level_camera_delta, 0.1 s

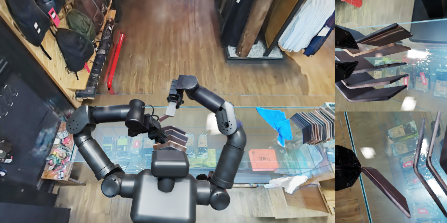R 64 1018 609, 4 98 18, -96 -1 26, 5. L 1 1043 399, 41 91 2, -4 0 100, 22. Camera 1174, 1 87 49, 100 -2 0

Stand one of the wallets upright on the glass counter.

R499512495495518502495 L511501492500511503498
